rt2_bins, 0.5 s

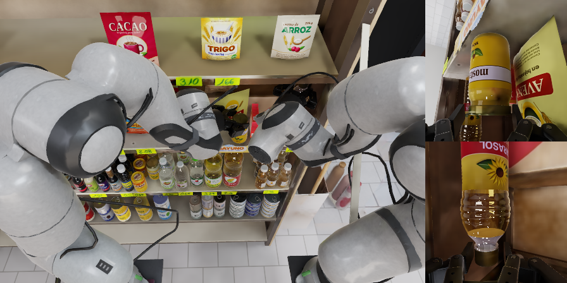R 533 -281 216, 85 -52 -7, 52 85 0, 44. L 476 -79 109, 47 -74 -49, 84 54 1, 65. Camera -197 34 872, 61 -2 -80, -3 -100 0

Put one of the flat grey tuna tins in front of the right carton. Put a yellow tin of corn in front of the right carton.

0 128 128 128 128 128 128 127 128 128 128 129 128 128 68
